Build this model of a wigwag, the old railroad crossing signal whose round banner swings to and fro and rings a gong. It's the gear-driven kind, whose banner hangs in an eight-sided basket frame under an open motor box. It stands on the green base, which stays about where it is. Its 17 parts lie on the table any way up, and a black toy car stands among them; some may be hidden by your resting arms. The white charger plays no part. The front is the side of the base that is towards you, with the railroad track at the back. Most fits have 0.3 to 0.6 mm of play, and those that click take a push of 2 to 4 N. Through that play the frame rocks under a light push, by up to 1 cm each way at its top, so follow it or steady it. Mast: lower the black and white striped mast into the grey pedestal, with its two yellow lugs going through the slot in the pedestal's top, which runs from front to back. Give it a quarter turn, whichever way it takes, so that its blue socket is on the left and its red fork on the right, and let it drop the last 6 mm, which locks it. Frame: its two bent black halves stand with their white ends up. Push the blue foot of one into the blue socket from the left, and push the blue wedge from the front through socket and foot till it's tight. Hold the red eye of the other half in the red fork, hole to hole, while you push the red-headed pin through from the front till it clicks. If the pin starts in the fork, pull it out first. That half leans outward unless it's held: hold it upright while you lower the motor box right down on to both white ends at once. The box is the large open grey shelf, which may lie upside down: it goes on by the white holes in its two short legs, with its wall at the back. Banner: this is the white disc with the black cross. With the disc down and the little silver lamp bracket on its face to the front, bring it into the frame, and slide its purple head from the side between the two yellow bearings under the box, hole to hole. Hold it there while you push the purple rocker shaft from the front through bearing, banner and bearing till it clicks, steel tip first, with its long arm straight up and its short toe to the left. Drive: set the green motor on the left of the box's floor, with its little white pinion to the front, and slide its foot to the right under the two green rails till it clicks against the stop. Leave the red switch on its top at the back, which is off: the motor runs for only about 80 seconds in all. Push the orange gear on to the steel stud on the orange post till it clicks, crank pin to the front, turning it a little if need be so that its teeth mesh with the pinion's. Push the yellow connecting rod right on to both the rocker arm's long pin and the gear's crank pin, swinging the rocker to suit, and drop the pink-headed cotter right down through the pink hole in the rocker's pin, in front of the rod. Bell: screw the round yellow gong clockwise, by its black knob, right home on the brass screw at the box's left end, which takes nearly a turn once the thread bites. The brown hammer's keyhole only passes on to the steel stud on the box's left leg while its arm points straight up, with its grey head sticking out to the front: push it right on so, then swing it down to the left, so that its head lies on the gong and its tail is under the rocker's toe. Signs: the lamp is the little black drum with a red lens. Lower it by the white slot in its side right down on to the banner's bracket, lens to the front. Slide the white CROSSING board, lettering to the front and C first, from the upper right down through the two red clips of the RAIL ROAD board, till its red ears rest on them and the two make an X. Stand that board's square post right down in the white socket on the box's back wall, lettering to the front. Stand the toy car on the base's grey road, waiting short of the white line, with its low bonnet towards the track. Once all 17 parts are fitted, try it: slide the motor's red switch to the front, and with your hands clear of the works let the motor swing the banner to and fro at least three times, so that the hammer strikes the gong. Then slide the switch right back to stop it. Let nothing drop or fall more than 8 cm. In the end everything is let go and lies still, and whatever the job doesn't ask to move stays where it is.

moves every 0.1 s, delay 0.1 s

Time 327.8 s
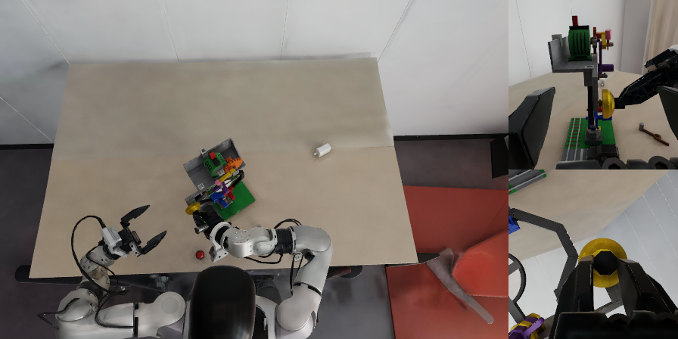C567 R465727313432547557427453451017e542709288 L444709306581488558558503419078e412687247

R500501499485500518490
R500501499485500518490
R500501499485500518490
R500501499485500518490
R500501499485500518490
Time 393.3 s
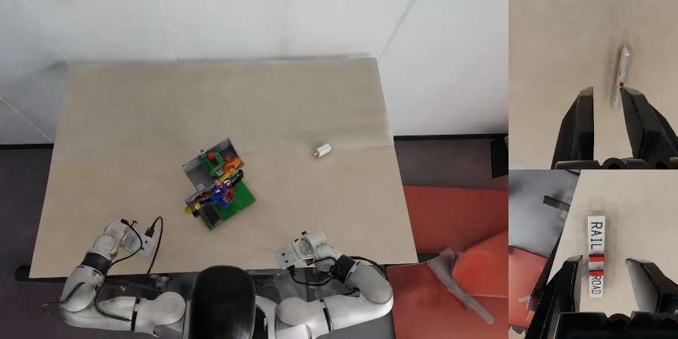C567 R541761290502600502459498591034e570695259 L408756300481598508459499409020e412689255

R500503495
R500503495
R500502496
R500502497
R500502497
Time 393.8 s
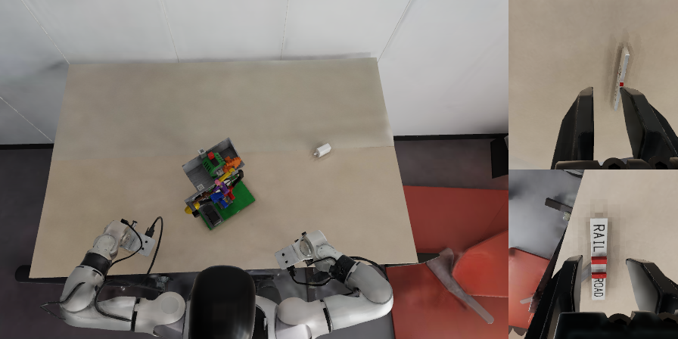C567 R541761289501600501460499592034e570695259 L408756300481598508459499409020e412689255

R500501498
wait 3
R500503500
R500506500
R500507501
R501507502
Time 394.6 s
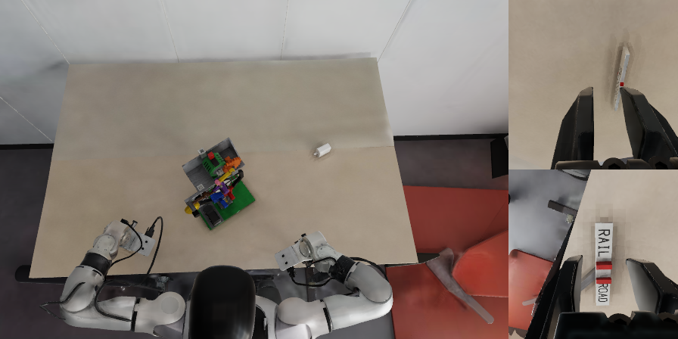C567 R541763288500600500460500592034e570696259 L408756300481598508459499409020e412689255

R501507502
R500507501
R500507501
R500508502
R500506502
